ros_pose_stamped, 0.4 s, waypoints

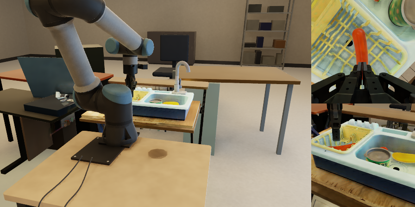R 284 47 80, -11 -3 -99, -77 -63 10, 1. Camera -908 -399 456, 92 24 -32, 25 -97 0
pose: {position: {x: 0.2837, y: 0.0475, z: 0.0798}, orientation: {x: 0.903, y: -0.426, z: -0.045, w: 0.036}}
gripper: {position: 0.0013}

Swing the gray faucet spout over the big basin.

pose: {position: {x: 0.3757, y: -0.0432, z: 0.1745}, orientation: {x: 0.834, y: -0.540, z: -0.107, w: -0.033}}
gripper: {position: 0.0000}
